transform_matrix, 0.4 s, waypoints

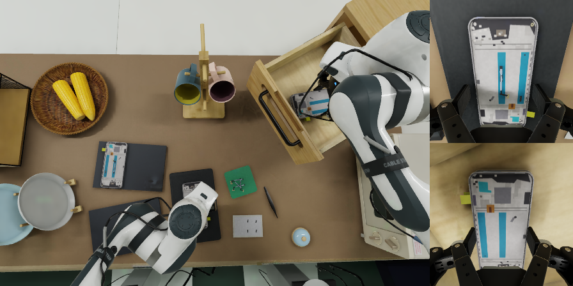R 690 -311 220, -1 1 -100, 99 16 -1, 76. L 376 74 16, -2 0 -100, 10 -99 0, 87. Camera 468 28 873, 16 -4 -99, -2 -100 3
right matrix: -0.163 0.987 -0.008 0.690 0.987 0.163 0.006 -0.311 0.007 -0.006 -1.000 0.220; gripper: 0.076
left matrix: 0.995 0.103 -0.020 0.376 0.103 -0.995 0.000 0.074 -0.020 -0.002 -1.000 0.016; gripper: 0.087

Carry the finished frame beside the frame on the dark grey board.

right matrix: -0.151 0.989 -0.003 0.690 0.989 0.151 0.004 -0.311 0.004 -0.002 -1.000 0.220; gripper: 0.069
left matrix: 0.995 0.095 -0.003 0.380 0.095 -0.995 -0.001 0.072 -0.003 0.000 -1.000 0.010
